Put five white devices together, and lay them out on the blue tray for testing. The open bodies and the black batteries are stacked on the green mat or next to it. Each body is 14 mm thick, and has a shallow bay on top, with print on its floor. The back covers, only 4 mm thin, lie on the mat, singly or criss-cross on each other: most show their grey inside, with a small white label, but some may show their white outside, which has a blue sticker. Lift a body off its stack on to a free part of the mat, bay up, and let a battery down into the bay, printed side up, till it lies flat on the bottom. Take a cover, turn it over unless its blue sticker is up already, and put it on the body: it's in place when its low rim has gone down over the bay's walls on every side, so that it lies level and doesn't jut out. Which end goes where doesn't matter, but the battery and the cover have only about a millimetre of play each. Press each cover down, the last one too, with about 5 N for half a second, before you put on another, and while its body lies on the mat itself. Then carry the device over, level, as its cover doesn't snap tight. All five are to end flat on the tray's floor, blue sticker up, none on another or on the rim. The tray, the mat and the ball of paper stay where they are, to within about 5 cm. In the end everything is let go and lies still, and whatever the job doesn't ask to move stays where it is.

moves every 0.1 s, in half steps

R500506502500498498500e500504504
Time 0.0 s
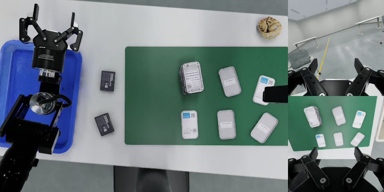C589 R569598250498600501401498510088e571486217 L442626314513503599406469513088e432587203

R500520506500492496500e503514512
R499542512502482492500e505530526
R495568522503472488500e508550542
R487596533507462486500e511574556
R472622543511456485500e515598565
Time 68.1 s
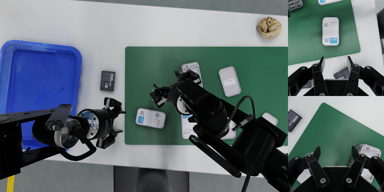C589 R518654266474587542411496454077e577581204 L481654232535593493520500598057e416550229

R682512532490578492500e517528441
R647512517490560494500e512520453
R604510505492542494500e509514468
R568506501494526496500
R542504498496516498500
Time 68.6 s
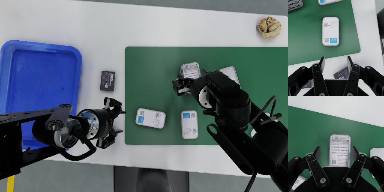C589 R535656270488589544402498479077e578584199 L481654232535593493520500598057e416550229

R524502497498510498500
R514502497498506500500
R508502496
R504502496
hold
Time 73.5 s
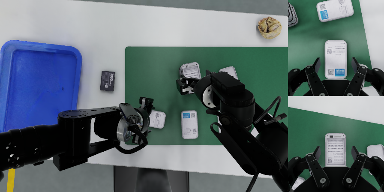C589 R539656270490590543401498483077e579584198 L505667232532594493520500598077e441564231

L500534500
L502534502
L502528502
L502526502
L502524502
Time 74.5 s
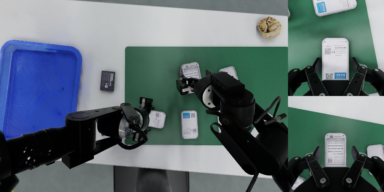C589 R539656270490590543401498483077e579584198 L505674232532594493520500598077e443569227

L502506502
L500506502
L500504500
L498504500
L498504500
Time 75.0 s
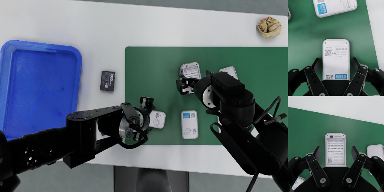C589 R539656270490590543401498483077e579584198 L505674232533594493520500598079e443570227

L498504500
L498504500
L496504500
L496504500
L496504500
L496504500
L496504500
L496504500
L496504500
L496496500
L496486500
L496486500
L498488500
L500488506502498500472
L500492508502498500473
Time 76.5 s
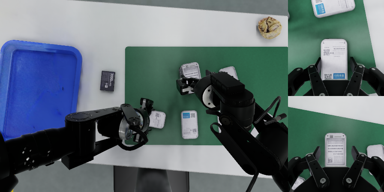C589 R539656270490590543401498483077e579584198 L505673231532594493520500598065e442570227

L500494508502498500481
L496492502500500500491
L498492506502500500491
L498492506502500500491
L498490508
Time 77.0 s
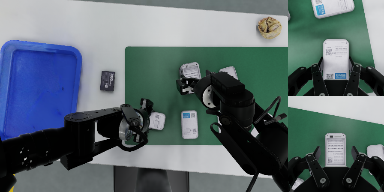C589 R539656270490590543401498483077e579584198 L505673231532594493520501598060e442569228

L498488508
L500482508
L500478508
L475468519502488498490
L449462528502476498490
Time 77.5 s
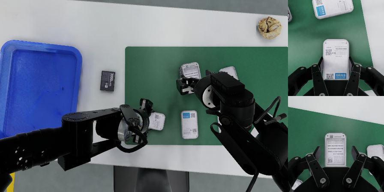C589 R539656270490590543401498483077e579584198 L504671231532594493519500598060e440568228

L443464531502474498490
L426466535502466500490
L412468540502462500490
L420474538500464500490
L408476538500460500490
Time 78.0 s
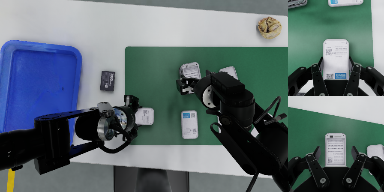C589 R539656270490590543401498483077e579584198 L494667235533594498504500600060e429565227

L400478541500456500490
L410482536502462500490
L402482538502458500490
L398484541502456498490e427468475
L408486536502460498490e439468481
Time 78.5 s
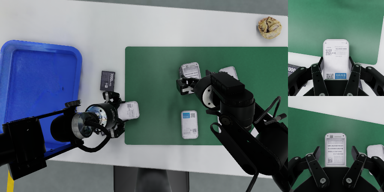C589 R539656270490590543401498483077e579584198 L482665239532595504487501599060e419562224

L402486540502458498490
L394486541502456500490
L406486540502460500490
L400486541502458500490
L396486541502454500490
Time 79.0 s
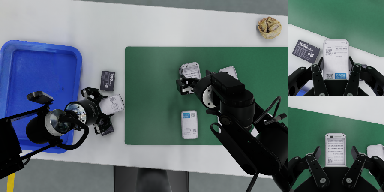C589 R539656270490590543401498483077e579584198 L469663244531595510468501595060e411558221

L408488538502460500490
L400488541502456500490
L394490543502456500490
L406490538502460500490
L396492543502456500490
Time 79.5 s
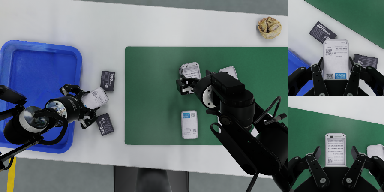C589 R539656270490590543401498483077e579584198 L455662249528595516448501586060e404555216

L392490543502454500490
L404492538502460500490
L396492541502456500490
L392492543502454500490
L404494538502460500490
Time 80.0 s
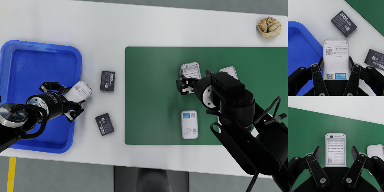C589 R539656270490590543401498483077e579584198 L442662254524595522432501573060e400553213

L396494541502458500490
L390494541502456500490
L402494538502460500490
L396496541502456500490
L390496541502454500490
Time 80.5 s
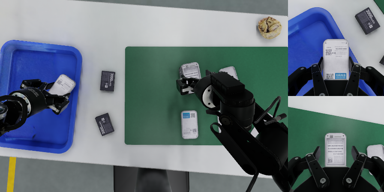C589 R539656270490590543401498483077e579584198 L428661259519595526419501559060e398553210

L402496538502460500490
L396498539502456500490
L390500541502454500490
L402500536502460500490
L398504537502458500490
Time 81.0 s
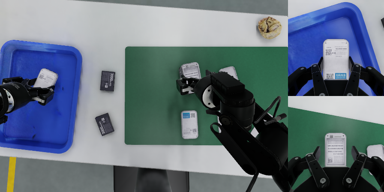C589 R539656270490590543401498483077e579584198 L416662263514595529410500543060e397553209

L404506536502460500490
L409508534502462500490
L429506529502470500490
L439510525502474500490
L449514520502478500490
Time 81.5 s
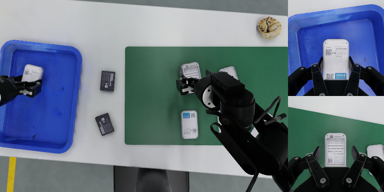C589 R539656270490590543401498483077e579584198 L404663267509595531404500527060e398555209

L455516518502480500490
L461516516502484500490
L467516516502486500490
L473514513502488500490
L475512513502488500490
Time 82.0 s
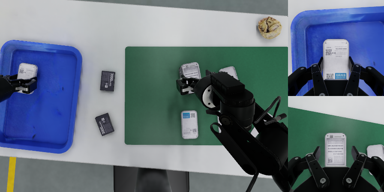C589 R539656270490590543401498483077e579584198 L398666269506595532402500518060e401558210

L476512511502490500490
L478510511502490498490
L484508509500492498490
L488504509
L494502506
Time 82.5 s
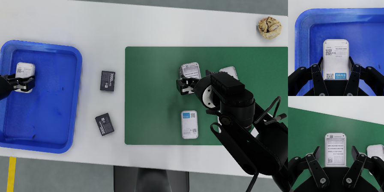C589 R539656270490590543401498483077e579584198 L396667270505594532401500515060e402561211

L496502504
L498500504
L498500504
L498498504
hold
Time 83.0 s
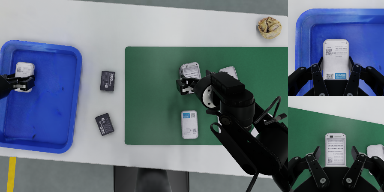C589 R539656270490590543401498483077e579584198 L395667271505595532401500513060e403561211

hold
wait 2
R500512500 L502500502
R500524500 L502500502502502502490
R498536500 L502500504
R498532500 L502500504
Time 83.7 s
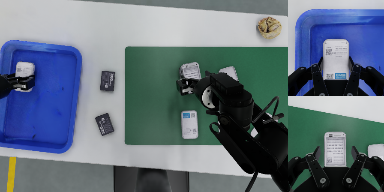C589 R539658269490590543401497483077e579584198 L395667271505594533401501514060e403561211

R496532502 L498508504
R498532502 L498516502
R498526504 L498526502
R498518504 L498532498
R498512504 L498532496
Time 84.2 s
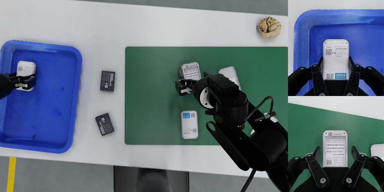C589 R539662269490590543401497483077e578584198 L395669272505594534401500514060e405563212

R498506504e504494510 L498528496
R498502504e504494510 L500522496
R498500502 L500516496
R502500504 L500510496
L498508496
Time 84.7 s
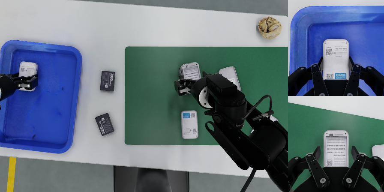C589 R538663269490590543402497483077e578584199 L395672272505594534401500514060e409567213

R502500502500500500473 L498506496
R502498500500500500473 L498504496
R500498500500500500482
R500498500500500500492
R498498500500500500492
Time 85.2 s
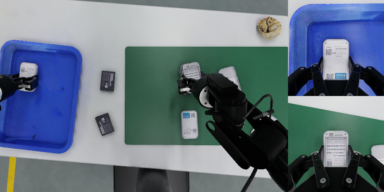C589 R539663270490590543401498483059e578583200 L395673271504594533401500514060e409567213

R498498498500500500492
R498496498 L500498502500500500514
R498494498 L500498502500500500507
R498484498
R498476496
